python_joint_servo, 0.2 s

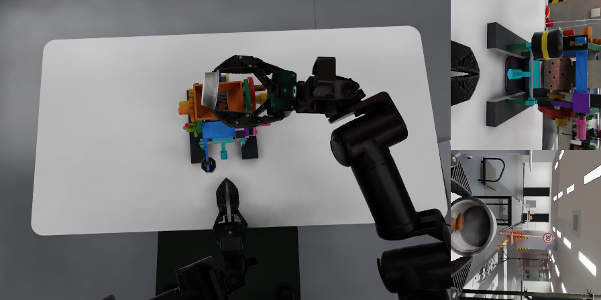R joints -31 -26 27 -90 -36 10 61, 498 23 309, 9 100 2, 100 -9 1, 78. L joints -1 20 -72 -94 18 -11 72, 334 -4 26, 96 5 -29, 6 -100 0, 0. Camera 284 -8 867, 17 1 -99, -3 -100 -1
right.servo_j([-0.543, -0.459, 0.463, -1.569, -0.624, 0.180, 1.061])
right.gripper.move(0.078)
left.servo_j([-0.020, 0.343, -1.251, -1.639, 0.323, -0.191, 1.255])
left.gripper.move(0.000)

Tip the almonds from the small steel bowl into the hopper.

right.servo_j([-0.498, -0.404, 0.436, -1.481, -0.654, 0.057, 1.103])
right.gripper.move(0.064)
